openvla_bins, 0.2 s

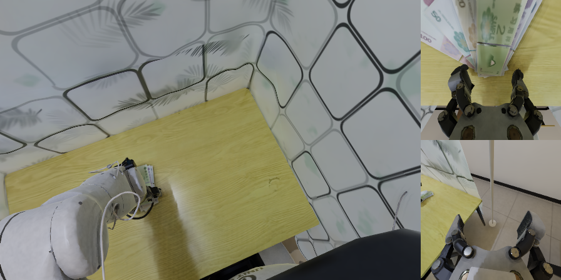R 445 -211 720, -74 -48 47, 63 -73 27, 120. L -219 204 872, 0 33 94, 91 -39 13, 89. Camera 912, 0 -34 -94

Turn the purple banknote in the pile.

128 128 128 128 128 128 255 125 119 131 127 132 144 191
